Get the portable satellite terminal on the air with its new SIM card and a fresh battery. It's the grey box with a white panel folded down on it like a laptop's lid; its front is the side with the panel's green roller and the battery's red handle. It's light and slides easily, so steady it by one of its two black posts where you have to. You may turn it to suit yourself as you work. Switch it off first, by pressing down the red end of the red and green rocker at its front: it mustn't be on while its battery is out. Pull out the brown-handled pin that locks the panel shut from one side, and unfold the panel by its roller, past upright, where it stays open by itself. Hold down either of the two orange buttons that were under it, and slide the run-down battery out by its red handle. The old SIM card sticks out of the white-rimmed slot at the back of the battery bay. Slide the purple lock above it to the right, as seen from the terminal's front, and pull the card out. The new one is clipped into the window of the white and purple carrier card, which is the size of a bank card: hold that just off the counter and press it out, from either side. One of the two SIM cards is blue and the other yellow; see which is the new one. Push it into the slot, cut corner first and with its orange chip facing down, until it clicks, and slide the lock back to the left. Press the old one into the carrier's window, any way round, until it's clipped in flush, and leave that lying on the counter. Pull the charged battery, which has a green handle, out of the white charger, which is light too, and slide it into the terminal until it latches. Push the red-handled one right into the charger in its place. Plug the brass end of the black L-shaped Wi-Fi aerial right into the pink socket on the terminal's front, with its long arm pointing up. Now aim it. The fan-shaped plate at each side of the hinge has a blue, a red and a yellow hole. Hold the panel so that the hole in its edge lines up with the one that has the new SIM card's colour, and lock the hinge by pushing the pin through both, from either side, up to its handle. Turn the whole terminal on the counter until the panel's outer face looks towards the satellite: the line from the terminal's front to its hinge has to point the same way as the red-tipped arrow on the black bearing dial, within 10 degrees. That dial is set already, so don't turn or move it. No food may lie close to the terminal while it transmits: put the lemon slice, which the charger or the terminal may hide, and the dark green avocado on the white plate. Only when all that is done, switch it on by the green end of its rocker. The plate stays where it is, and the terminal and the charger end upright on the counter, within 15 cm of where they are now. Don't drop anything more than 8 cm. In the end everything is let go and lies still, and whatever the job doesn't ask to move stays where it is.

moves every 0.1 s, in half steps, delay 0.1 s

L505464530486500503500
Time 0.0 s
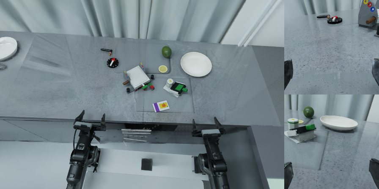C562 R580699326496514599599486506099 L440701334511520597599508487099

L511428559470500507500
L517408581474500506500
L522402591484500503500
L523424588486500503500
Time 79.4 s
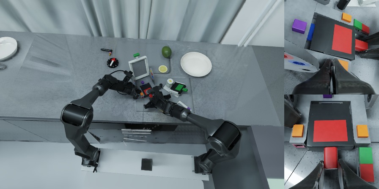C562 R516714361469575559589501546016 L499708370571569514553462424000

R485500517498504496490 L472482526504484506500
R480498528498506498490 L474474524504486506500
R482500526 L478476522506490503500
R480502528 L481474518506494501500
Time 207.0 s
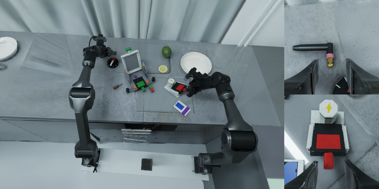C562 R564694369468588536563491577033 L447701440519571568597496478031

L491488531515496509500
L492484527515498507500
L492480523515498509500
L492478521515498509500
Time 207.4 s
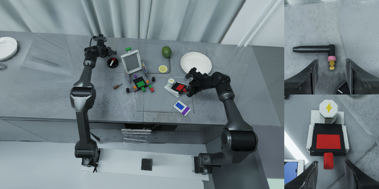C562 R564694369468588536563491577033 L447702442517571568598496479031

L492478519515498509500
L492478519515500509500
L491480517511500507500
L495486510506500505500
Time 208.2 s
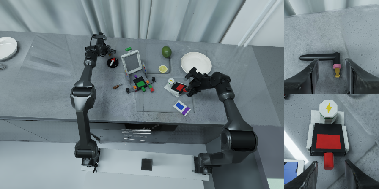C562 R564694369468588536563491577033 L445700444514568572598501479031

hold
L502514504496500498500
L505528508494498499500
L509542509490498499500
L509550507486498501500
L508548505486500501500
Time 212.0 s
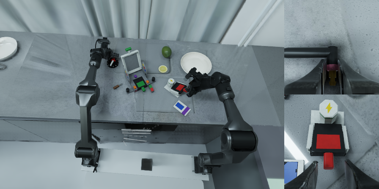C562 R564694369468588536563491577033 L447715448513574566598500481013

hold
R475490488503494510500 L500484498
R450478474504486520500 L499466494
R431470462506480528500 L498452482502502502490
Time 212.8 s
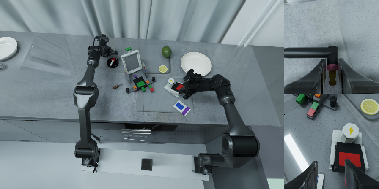C562 R553689364451579536556497583033 L447705444513573567598501480013

R430474456502478526500 L498464434507514513490
R422470452503476530500 L498456434511514511490
R417468449503474532500 L498454434513514511490
R426470452501478530500 L499468446511512509490
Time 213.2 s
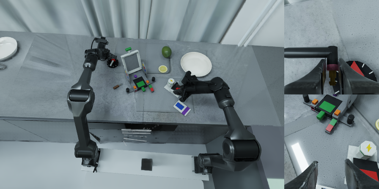C562 R545685360440572534549500587033 L447699434513572568596507474013

R424468450501476530500 L499472446511512509490
R419466449501474534500 L499474442509514511490
R428470452501476530500 L498482450507512509490
R426464450501476532500 L500480450509512511490
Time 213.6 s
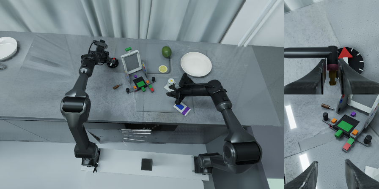C562 R533680355426560529538502592033 L448690421515569571593515466013

R421460446501474534500 L501482444511514513490
R430462450501476530500 L500490452509512513490
R427460448501474532500 L506492451509516515490
R423456444501472534500 L510494447511518517490
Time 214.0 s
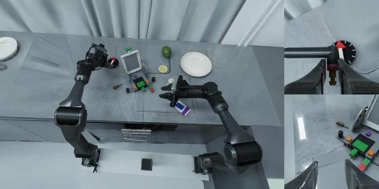C562 R523676350416549524529503596033 L448684411516565574588524460013

R431460448499474532500 L510502453509518515490
R427462444499474534500 L516502452511520517490
R423466442499472536500 L520504450512522519490
R429472448497474532500 L521510460509520517490
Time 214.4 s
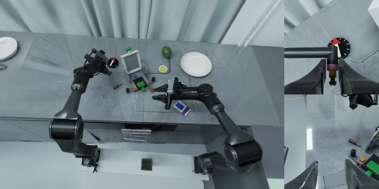C562 R513670345408536517519502598033 L449679400519560578580536453013

R455480464494482525500 L524510456512522521490
R476486476493488515500 L528512449512526525490
R488490479493490511500 L531512441514530529490
R490492479493490509500 L533512441514532529490
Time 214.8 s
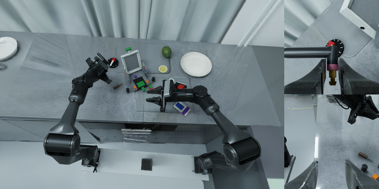C562 R507668341405528511512502599033 L453675389523555581567551446013

R490492479491490509500 L533512441514532529490
R490492479491492511500 L533514441514532529490
R490492481493492509500 L533514443514530529490
R493492485495494506500 L533516443512530529490
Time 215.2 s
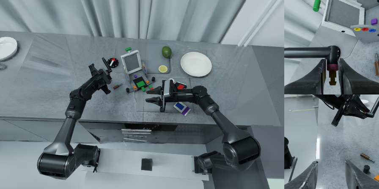C562 R506668341404527510511504599033 L458670375530547583545570444013

R497496490498496502500 L534516445510530527490
R499498494 L535518445508532529490
L537522443507532530490
L539524443505532530490
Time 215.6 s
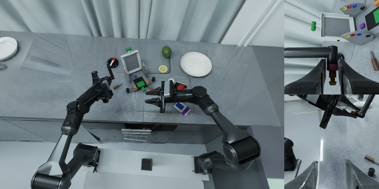C562 R505667339403525507509505599033 L463665362537540584523584450013

L539526443505532532490
L539526444505532534490
L540528448505532534490
L540528452505530534490
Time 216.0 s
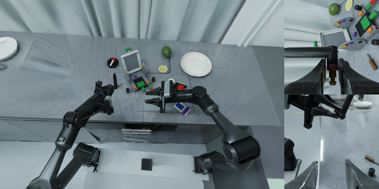C562 R505667339403525507509505599033 L468662348546536581499592460013

L543532462505530534490
L548536470505530534490
L553542484505528534490
L558548493505526534490
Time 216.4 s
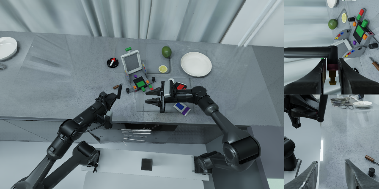C562 R505667339403525507509506599033 L471660337554534577480594472013

L565560515505524534490
L569564528507522534490
L565560533504516528490
L561560531502516526490
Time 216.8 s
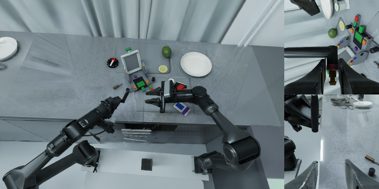C562 R505667339403525507509506599033 L476663334560535572466592484013

L555560530500514522490
L549562530500512522490
L545560528498510518490
L541556529495508516490
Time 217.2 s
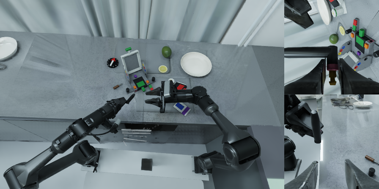C562 R505667339403525507509505599033 L482667336563536569456590493013

L538554527495508514490
L536554527495506514490
L536554527495506514490
L534552527493504515490
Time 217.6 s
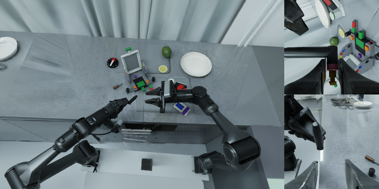C562 R505667339403525507509505599033 L484670336564536568453588497013

L530546526493504513490
L526542524491502511490
L524540522491502509490
L524540522489500509490
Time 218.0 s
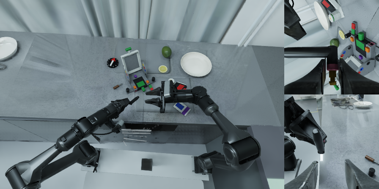C562 R505667339403525507509505599033 L485671337565537567451587500013

L524538522491500509490
L522538524489498509490
L520534520491498507490
L515528515493500507490
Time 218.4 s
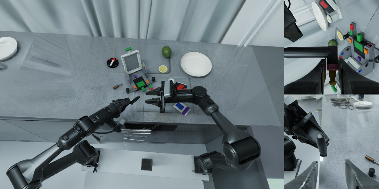C562 R505667339403525507509505599033 L486673338564538566450587498013

L511518509496500504490
L506510503
L502506502
hold
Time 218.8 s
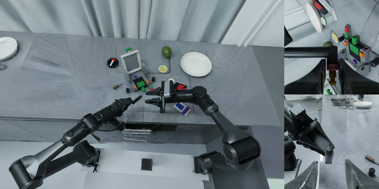C562 R505667339403525507509505599033 L488677340562543566447585495013

hold
hold
R488502501498498502500
R474502502
R478502502
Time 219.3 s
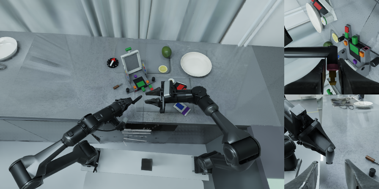C562 R505667338403525506508506600033 L488677340562542566447585495013

R477504508496500502500
R477504512496502504500
R477504512496502504500
R483500511
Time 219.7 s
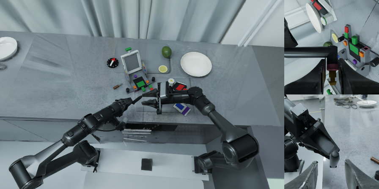C562 R501669337403525505507507600033 L488677340562543565447585495013

R485502511498502504495
R485502511498500504495
R483504509
R483506509498500502500
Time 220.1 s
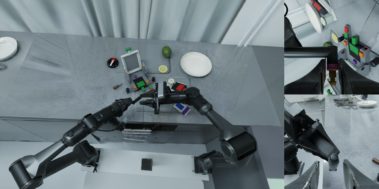C562 R499670338403524504507509599029 L488677340562543565447585495013

R485502509
R491498509
R495494506
R497494506
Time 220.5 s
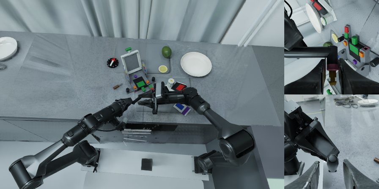C562 R497671338403524504506510599029 L488677340562543565447585495013

R497494506
R497494506
R496494504
R498496504
hold
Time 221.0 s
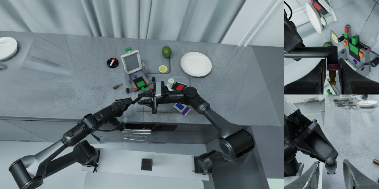C562 R497670339403523504507510599029 L488677340562543565447585495013

hold
hold
hold
R500500500500500500470
R500500500500500500470
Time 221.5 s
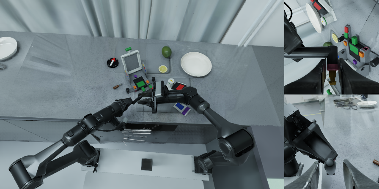C562 R497670339403523504507510599022 L488677340562543565447585495013

R500500498500500500485
R502500500500500500487
R502500500500500500487
R502500500500502500487
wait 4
L500500500500500500514
L500500500500500500514
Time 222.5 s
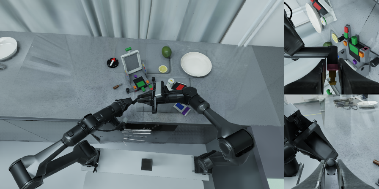C562 R497670339403523504506510599013 L488677340562543565447585495013

L500500500500500500512
hold
R500496496
R500496496
